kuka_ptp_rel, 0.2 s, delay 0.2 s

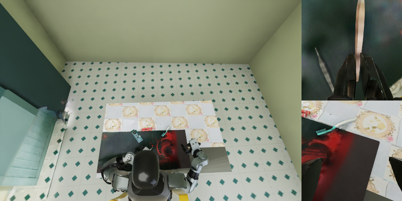R joints -6 -21 -42 -30 -14 51 81, 238 -271 147, 73 33 -59, 40 -92 -3, 82. L joints -35 43 -52 -36 -102 59 72, 155 39 48, 30 -25 -92, -66 -75 -2, 6. Camera 3 -8 1156, 50 0 -87, 0 -100 0

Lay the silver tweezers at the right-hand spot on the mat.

L: PTP_REL {A1 -1.38, A2 -3.83, A3 -2.23, A4 2.74, A5 0.06, A6 0.42, A7 0.89}
L: GRIP(0.0)
